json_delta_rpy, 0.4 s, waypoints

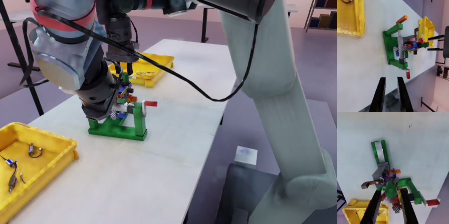R 381 3 203, -2 0 -100, -100 -2 2, 37. L 279 248 216, 26 -55 -79, 1 -82 58, 21. Camera -87 676 538, 33 -77 -54, -92 -39 -1

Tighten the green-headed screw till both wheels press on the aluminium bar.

{"right": {"position": {"x": 1.3, "y": -0.7, "z": -2.5}, "rotation": {"roll": 0.7, "pitch": -0.5, "yaw": 46.8}, "grip": 0.83}, "left": {"position": {"x": 0.1, "y": 0.1, "z": 0.0}, "grip": 0.45}}
